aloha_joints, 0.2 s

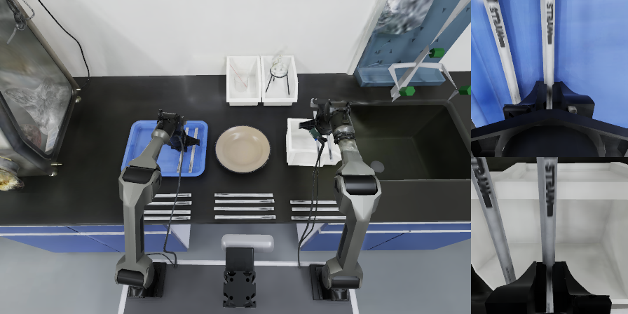R joints 0 124 -110 -1 64 4, 505 -298 122, 31 -2 -95, 6 100 0, 5. L joints -7 136 -111 0 65 -3, 491 233 22, 11 -1 -99, 7 100 0, 6. Camera -82 -7 970, 49 2 -87, 1 -100 -1
[-0.127, 2.369, -1.937, -0.007, 1.128, -0.056, 0.07, 0.000, 2.164, -1.922, -0.012, 1.121, 0.061, 0.06]

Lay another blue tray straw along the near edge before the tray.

[-0.127, 2.364, -1.940, -0.007, 1.139, -0.056, 0.00, 0.001, 2.168, -1.932, -0.011, 1.155, 0.061, 0.00]
